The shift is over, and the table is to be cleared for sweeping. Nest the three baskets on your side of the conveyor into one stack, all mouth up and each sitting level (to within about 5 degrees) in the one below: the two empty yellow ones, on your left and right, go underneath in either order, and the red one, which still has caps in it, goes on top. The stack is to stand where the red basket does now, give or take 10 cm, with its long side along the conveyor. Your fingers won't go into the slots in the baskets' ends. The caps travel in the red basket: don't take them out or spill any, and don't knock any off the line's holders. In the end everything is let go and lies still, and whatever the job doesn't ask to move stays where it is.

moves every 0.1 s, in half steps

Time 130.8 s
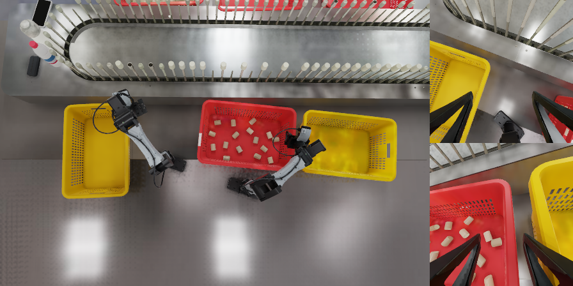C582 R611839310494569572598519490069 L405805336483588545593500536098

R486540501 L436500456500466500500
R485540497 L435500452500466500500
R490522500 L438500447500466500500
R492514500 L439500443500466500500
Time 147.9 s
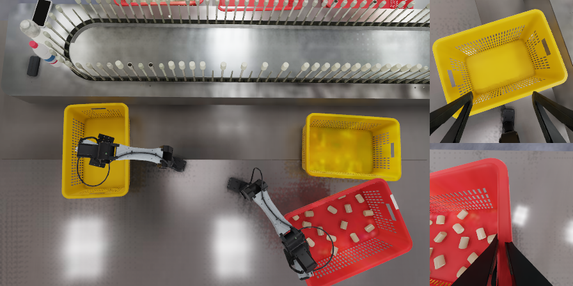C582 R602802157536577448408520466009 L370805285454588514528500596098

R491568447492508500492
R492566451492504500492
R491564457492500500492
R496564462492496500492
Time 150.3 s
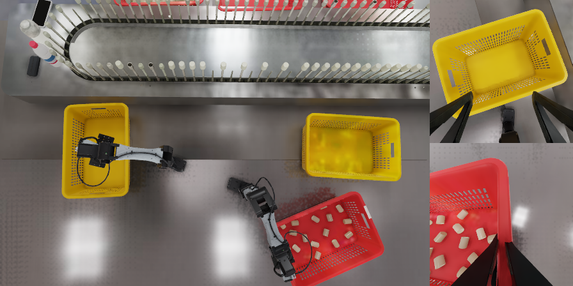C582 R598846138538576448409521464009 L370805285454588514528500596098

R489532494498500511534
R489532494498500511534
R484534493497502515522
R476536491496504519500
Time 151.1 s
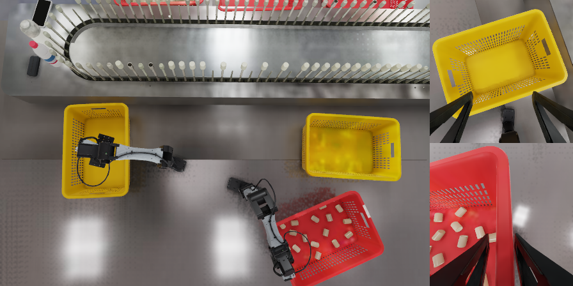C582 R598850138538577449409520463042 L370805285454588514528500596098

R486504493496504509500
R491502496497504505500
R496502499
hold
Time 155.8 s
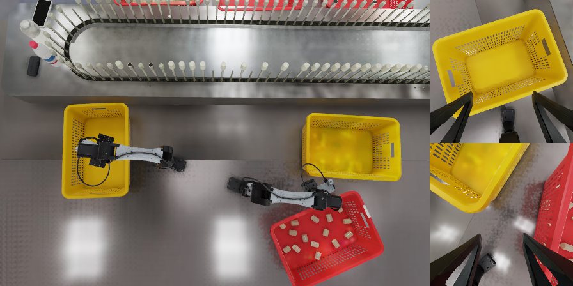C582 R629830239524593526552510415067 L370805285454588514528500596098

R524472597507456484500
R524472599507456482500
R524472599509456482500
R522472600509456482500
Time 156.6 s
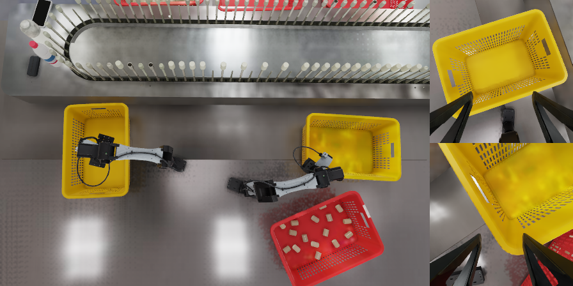C582 R631831268519591536584504445067 L370805285454588514528500596098

R511474602510458480500
R510474600510458480500
R509476602510458480500
R505476605510458480500
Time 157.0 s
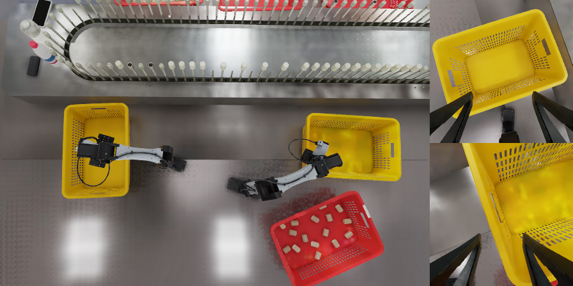C582 R632832282519590541593497464067 L370805285454588514528500596098

R505474593511464482500
R503474583511466482500
R505474573511472483500
R505474566509474484500
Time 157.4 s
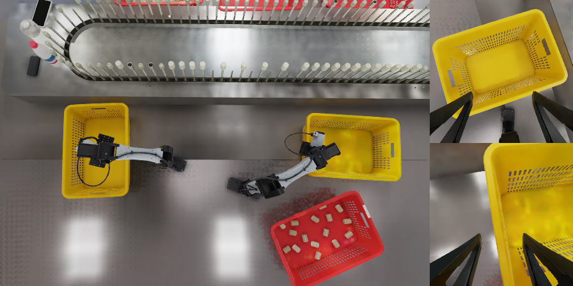C582 R631833293518588544597491479067 L370805285454588514528500596098

R504474558509478486500
R506474550510480488500
R505474544508484488500
R506474540508486490500
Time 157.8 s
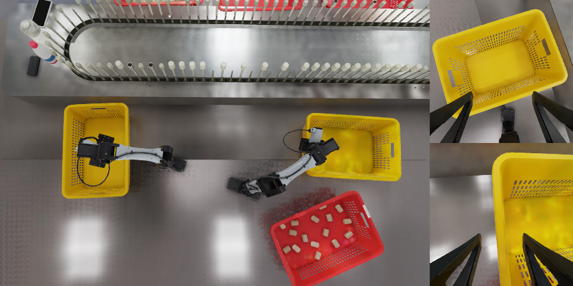C582 R631834298517587546598488485067 L370805285454588514528500596098

R506472540508486490500
R510472537510488490500
R508472537510488488500
R506472531508488490500
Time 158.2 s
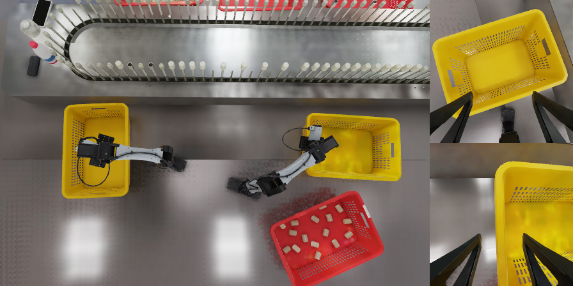C582 R631833302518586547598485490067 L370805285454588514528500596098

R504476528507490493500
R505476525507492494500
R507474523507492494500
R506474521507494494500
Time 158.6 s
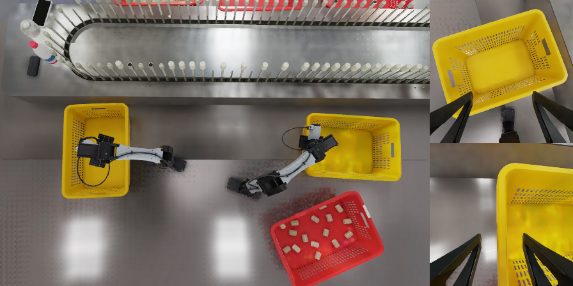C582 R631834302517586547599485491067 L370805285454588514528500596098

R508472521509494494500
R506472519509494494500
R506472519509494494500
R504476518507494494500
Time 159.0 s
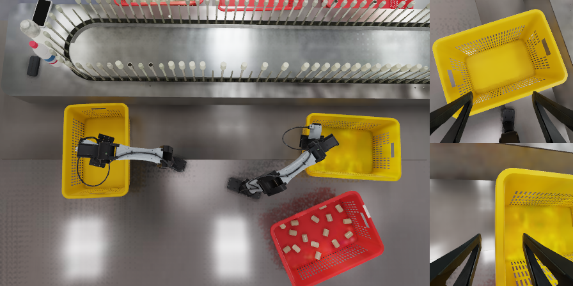C582 R631833303518586548598484492067 L370805285454588514528500596098

R501484514505496497500
R500492508
R499498504
hold
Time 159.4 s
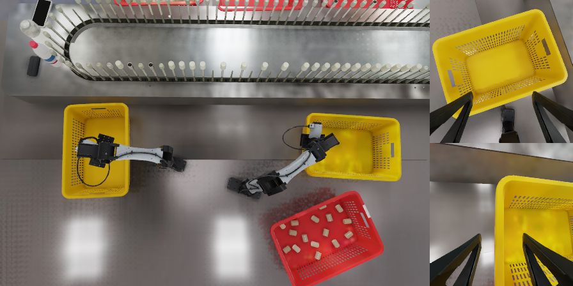C582 R631831305518584551598483493067 L370805285454588514528500596098

hold
hold
R500504500 L497502495500500500470
R500510502 L494504491500500500470
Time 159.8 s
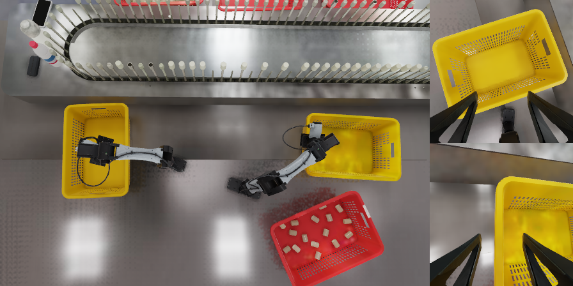C582 R632830305519584551598482493067 L370805285454588514528500596076

R502538502 L481516467502494500485
R504568497 L468528445504492499500
R494572489494502509500 L473528459504496497500
R491570486492502512500 L474532461505498497500
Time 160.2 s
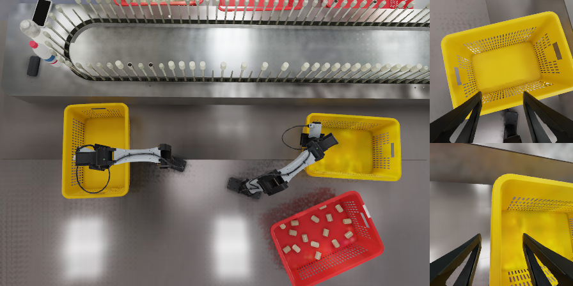C582 R634836307521583552598480493067 L366808277453587511521499598068

R495562487495502507500 L468534453508498498500
R497566486495502507500 L463540440508494498500
R492558483494502509495 L465544440510496500500
R491546486494502509495 L467544439511498502500
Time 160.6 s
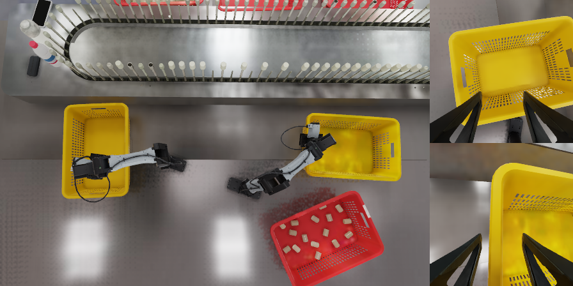C582 R634841307520583552598480494066 L361813267451587510514497599068

R491536486495502507500 L469542439511498502500
R491532486495502505482 L470542441511498504500
R491530484495502507482 L469546439513498505500
R491526484495502507492 L473546440513498505500
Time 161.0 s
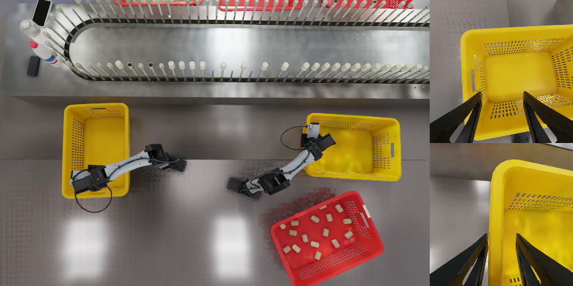C582 R634842307520583552598480494046 L356820253448585510507493599068

R491526486495502507482 L475546440514498507500
R491526486495502507482 L475544440512498510500
R491526486495502507491 L478542443512498510500
R493520487497502505472 L481544445513496512500
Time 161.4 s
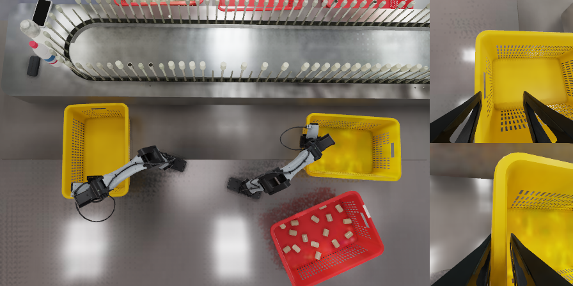C582 R634844307519583552598482494028 L352825242443582510502489599068

R498512490498502502472 L480544443513496512500
R498506492498502502492 L484542450514498509500
R498506492496500501492 L485538458512498510500
R501502494498500498492 L490530469510500510500
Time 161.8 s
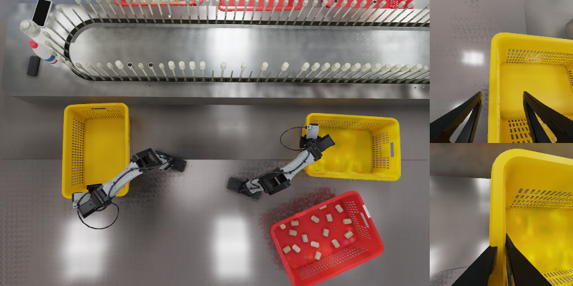C582 R633845306518583552598483493009 L350831232437577510497486599068

R501498496 L493526477510500508500
R506488499498500492492 L493520485509502506500
R511476502500500488492 L494520491507504505500
R517460505502500479492 L495516497507504503500
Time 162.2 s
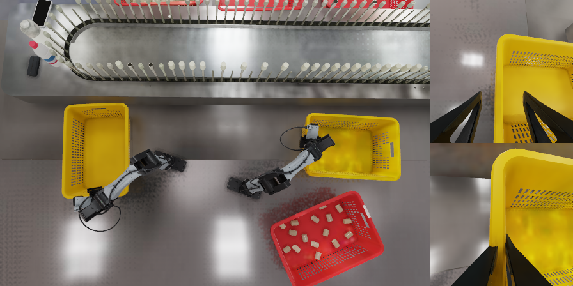C582 R633845306518583552598483493009 L349833228434575510496484599068

R522442510503500473492 L498512500506504501500
R523418514505500466492 L498512500504504501500
R528394517508500458492 L498510500
R508374521508504460492 L498510500
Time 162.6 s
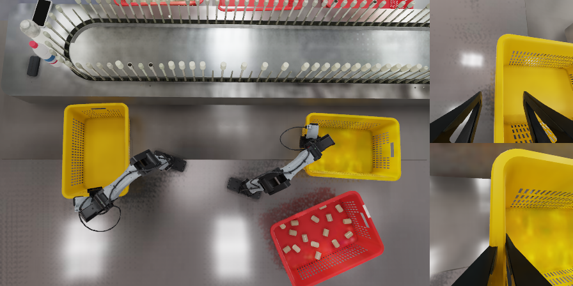C582 R633844307519584552598482493009 L349833228434575511496483598068

R486356523508504462492 L498510500
R492358520510504461492 L498510500
R482362520511506465492 L498506500
R471372520510508469492
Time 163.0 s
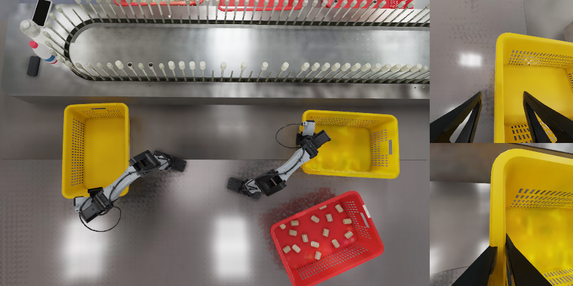C582 R626839310519584551598482493009 L348835228434574513498481598068

R457380519509510474492
R449394519508508478492
R452410514508508480492
R464424505506508480492
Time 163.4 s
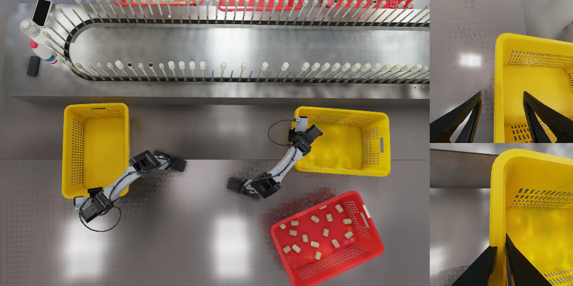C582 R614835314516585551599486492009 L348834228434574513498481598068

R471436500505510483492
R479442496503510483492
R483442497504508481492
R495438497505506476492
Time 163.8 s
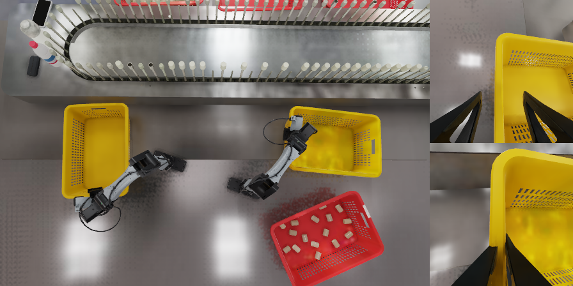C582 R608835314513586549599490490009 L348835228434574513498481598068

R497438496505506476492
R499442496505506476492
R497444495506504478492
R497444495506504478492
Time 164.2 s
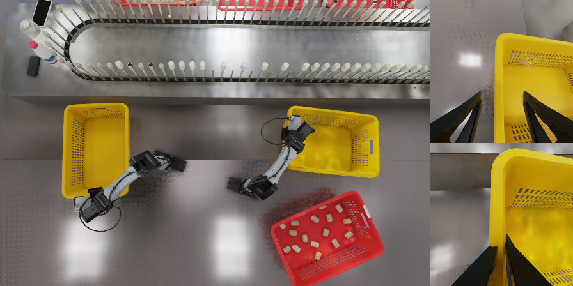C582 R605835315513587548599491490009 L348835228434574513498481598068

R497446496504504481492
R493448497504504481492
R495448497504504481492
R501448496507504482492
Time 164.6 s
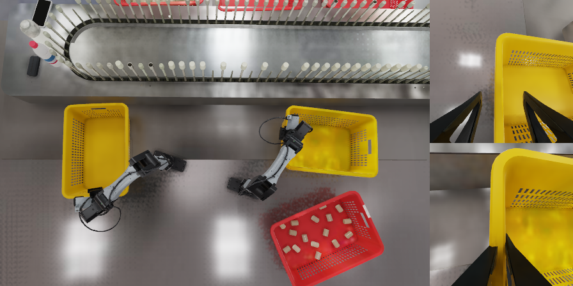C582 R603835315513587547599491490009 L348835228434574513498481598068

R505448495506504480492
R507450494506504480492
R509450494506504480492
R509450496506504480492
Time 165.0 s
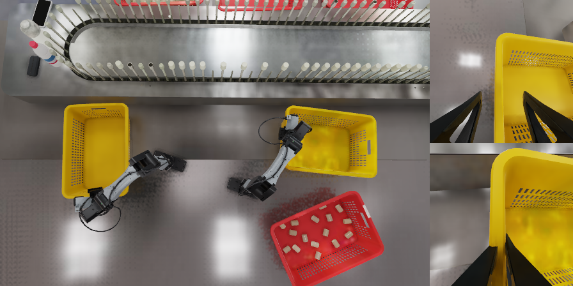C582 R602834315513587548599491489009 L348835228434574513498481598068

R511452496506504480492
R516462497505502483492
R516474499503502485492
R515484503500500490492
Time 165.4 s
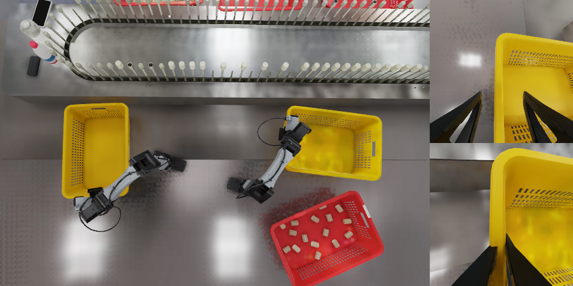C582 R602830313519586548598485487009 L348835228434574513498481598068

R511486506503498493492
R508486509503498495492
R504488509
R504490507
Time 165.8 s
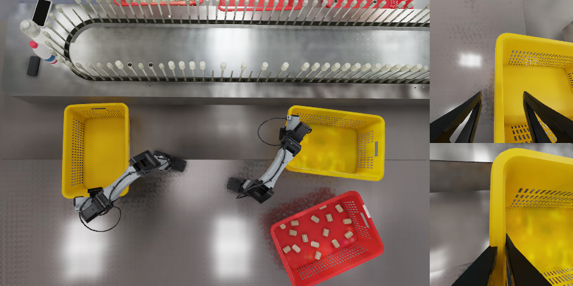C582 R603829314521585549598483487009 L348835228434574513498481598068

R501498506
R501502504
hold
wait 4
R495502503 L500506500
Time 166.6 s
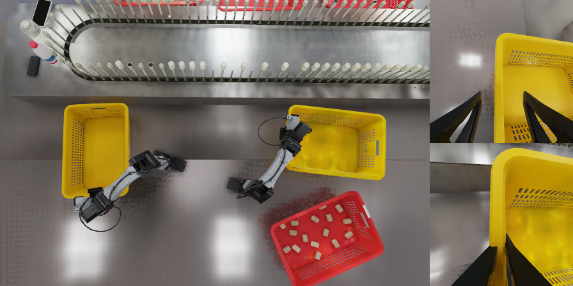C582 R604828314521584549598482487009 L348835228434574513498481598068

R489502504 L500512500
R473500508 L501528506
R463500508502502502492 L504546511
R443498510 L508560517503500495500
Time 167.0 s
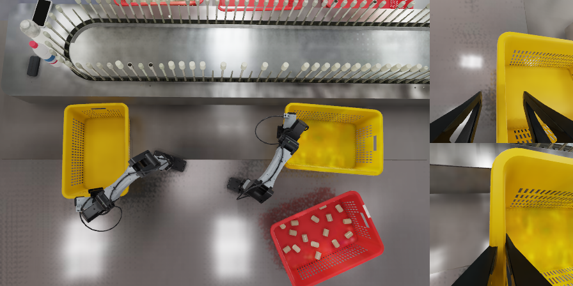C582 R599828317520584551598482491009 L348838227433573512498483598068

R427496505502506502492 L506564519
R422502498500508502492 L506560519
R423508493499508504492 L506546519
R425516491495510503492 L504534520
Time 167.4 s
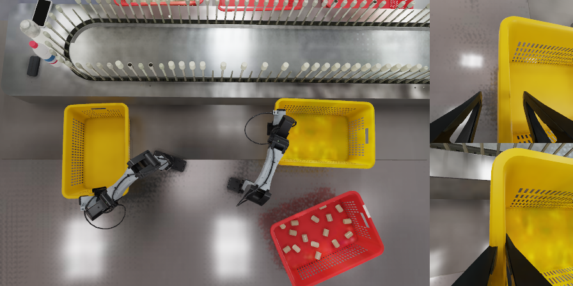C582 R587824321519582554598482493009 L348846228433573511497483598068

R426520489493512504492 L502528518
R424522487493512504492 L502520518504502497483
R425524483492512502492 L502516518504502497483
R429526480490512502492 L499512516504502497491
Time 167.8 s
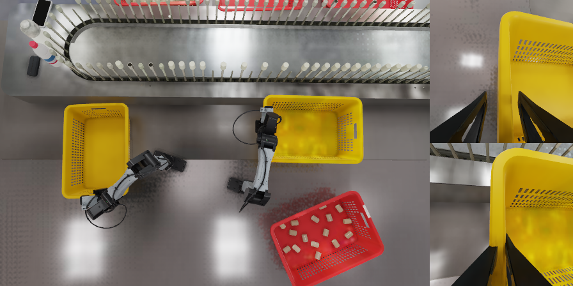C582 R570823325516581556598483496009 L349848228433573511497483598052

R430526480490512500492 L499510516504502497482
R432528479488514500492 L499510516504504497482
R435524481489514498492 L499510516504504497491
R440522484489514498492 L501510514504502497466
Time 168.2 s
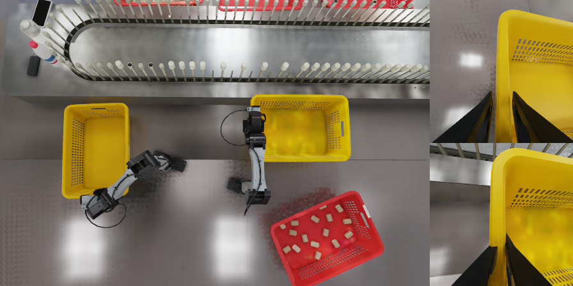C582 R554824325514582556599485498009 L348848229433574512498482598022

R441520490491514496492 L502506510502502498466
R443518493493514495492 L501504504500500498489
R442522498491514494492 L502504502500500498492
R442524496491514494492 L502504502500500498492
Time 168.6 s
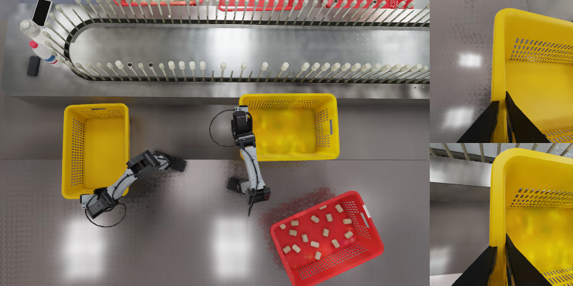C582 R539823326512582556599486500009 L348849230433573513498481598009

R444526497490514492492 L502504502500500498492
R444526495490514492492 L502502502
R443526493490514490492 L502502502
R445528493492514489492
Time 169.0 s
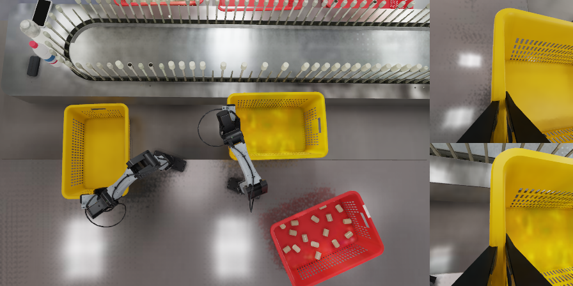C582 R524823327511582556599486501009 L348849230433573513498481598009

R445530489492514489492 L504492507506500501492
R446532487492514489492 L502482512511500502492
R448534484491516487492 L501474514515500505492
R448536484491516487492 L502454520524502507492
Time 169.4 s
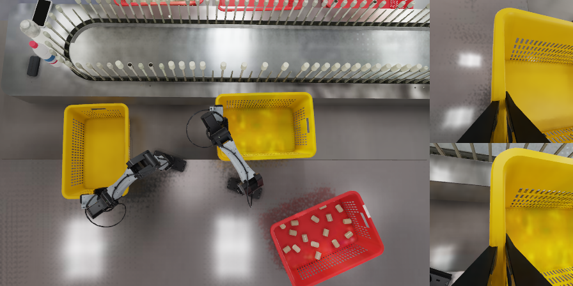C582 R509823326510582556599487502009 L349849230434574513498481598009

R448540484493516487492 L506434527534502507492
R450542484493516487492 L503418532541502512492
R454550485493516485492 L501396535547502519492
R456558486492516483492 L501374535550500523492
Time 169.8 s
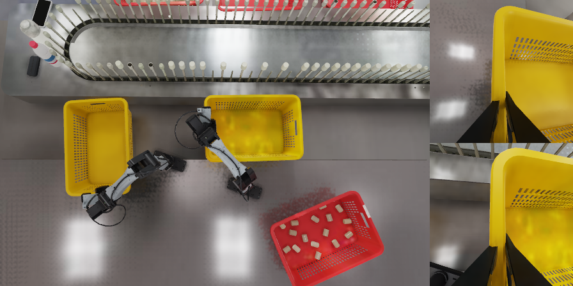C582 R495826325509582556599489500009 L354846234442578523496469595009

R461564490492516483492 L496356531553500528492
R474568491492514483492 L493346536550500533492
R484570491492514483492 L495346544550500533492
R496568493494514483492 L500354551545500530492
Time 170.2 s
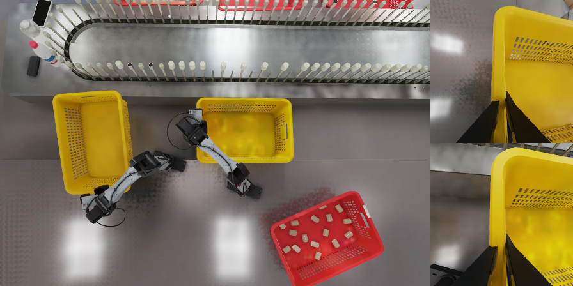C582 R485832324511583554599488498009 L358834238443575535494454589009

R501566496494512483492 L503354555539498531492
R505562497495512485492 L502362551531498532492
R509562494493512487492 L504366548527496531492
R513560493493512487492 L498378541523498532492
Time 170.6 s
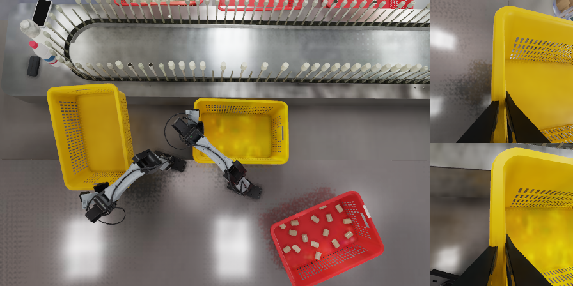C582 R482836325512583555599488496009 L362826243444573540493449585009

R511560492492512489492 L493390536523498532492
R508562490490510492492 L488404529523498532492
R505564487489510494492 L485412528523498532492
R507562484489510494492 L485414526521498532492
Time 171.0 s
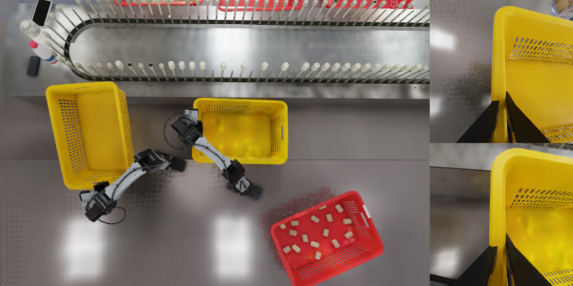C582 R481838326513582556599487496009 L363824244444573540493448585009

R509560484489512494492 L485414526521498532492
R511560482487510495492 L485414526521498532492
R513558483487512495492 L485414526521498532492
R515556483489512494534 L485420526523498530492
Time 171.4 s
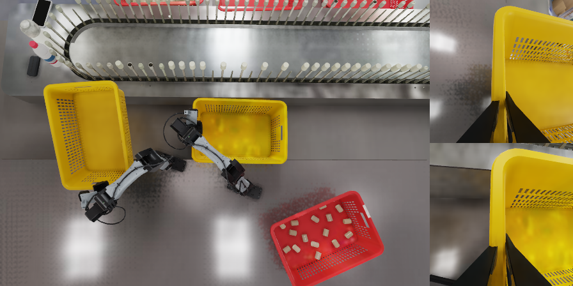C582 R480838326513581557599487496014 L362819244440570539494448586009

R515556483489512494534 L485438528523500524492
R516558480487512495523 L487460525522502518492
R514558479485510495500 L488474523519504514492
R509546482485506497500 L491480518515504511492
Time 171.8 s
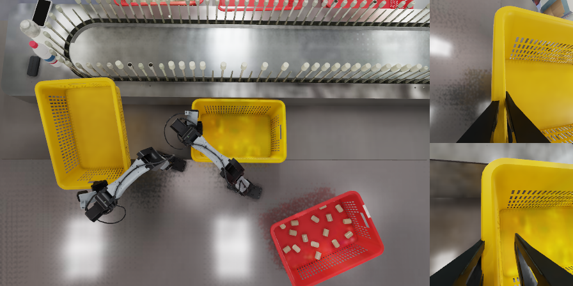C582 R482842326517582555599485492042 L361814246436565542496443582009

R505528487490504500500 L493486514512504510492
R500508490492500502527 L496490509507504507492
R497496495494500501527 L497494507505502505492
R493474497498498500513
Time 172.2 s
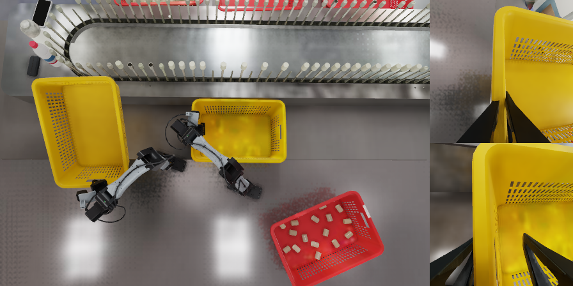C582 R483845324520584551598482491068 L361812248434560545500440580009

R484454503
R479426508504498507500 L500504498
R480410510506500509500 L500506498
R494408511504504511500 L500506498
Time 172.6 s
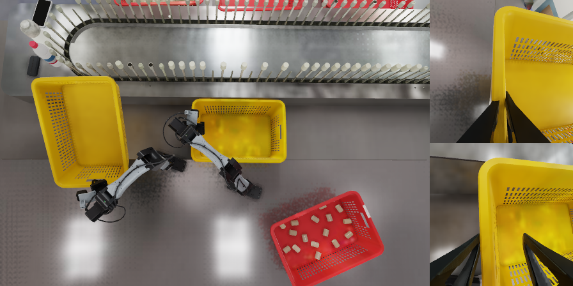C582 R482836323520584550598482491068 L361812248434560546500439580009

R507410513503506514500 L502506500
R534426516499514516500 L502506500
R557442519498520519500 L502506500
R571456518495524517500 L502506500
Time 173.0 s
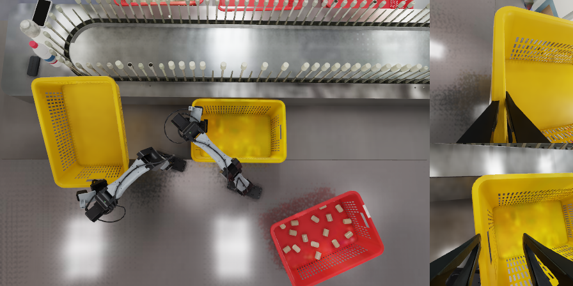C582 R488828325521586545597484484068 L361812248434560546500439579009

R577458509496526519500 L502504500
R580452502499526523500
R577448496501524524500
R579456488498522521500
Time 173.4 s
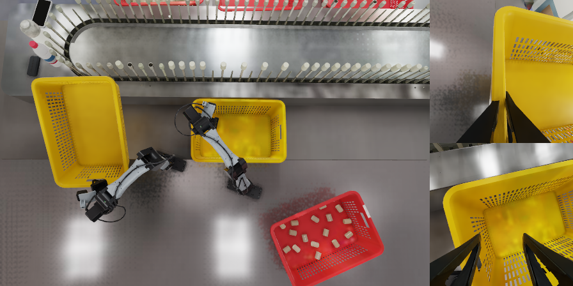C582 R501826327522590539595490470068 L361812248434560546500439579009

R568466484497520517500
R556476482497516515500
R546476484498514513500
R540474484500510512500
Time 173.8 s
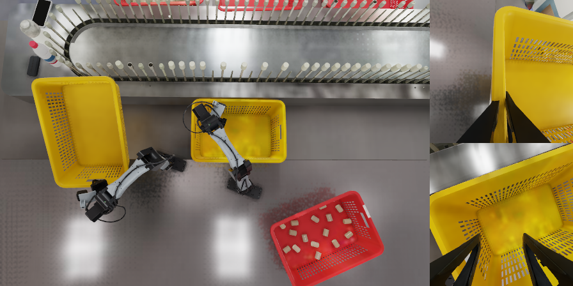C582 R509826326522592533592492461068 L361813248434560546499439579009

R536472486502510512500
R530472488504506509500
R526472488504506509500
R524472487504504507500
